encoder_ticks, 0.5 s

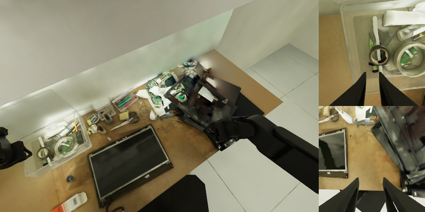R joints -4 43 39 -109 -57 -13 52, 415 -171 164, 26 45 -85, 40 -86 -33, 39. L joints -23 -49 5 80 61 14 -52, 334 563 101, 20 9 -97, 47 -88 2, 21. Torso joints 0. Base. Camera 217 26 694, 50 0 -86, 0 -100 0
2005,2538,2496,807,1401,1896,2643,39,1791,1487,2110,2962,2744,2206,1459,21,0,0,0,2048

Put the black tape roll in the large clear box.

2005,2538,2496,807,1401,1896,2643,40,1478,1461,2290,3123,2705,2000,1630,22,0,0,0,2048
